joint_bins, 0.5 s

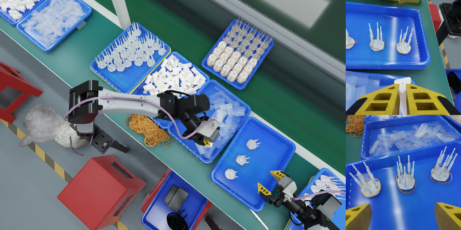R joints -7 91 49 -38 -64 -79, 290 -288 122, 19 88 -43, 98 -22 -1, 62. L joints -47 109 79 -14 40 20, 259 -32 166, -9 -84 -53, -99 0 16, 5. Camera 92 3 947, 21 16 -96, 62 -78 0

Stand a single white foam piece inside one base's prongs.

128 128 128 128 128 128 169 118 151 135 192 140 111 13
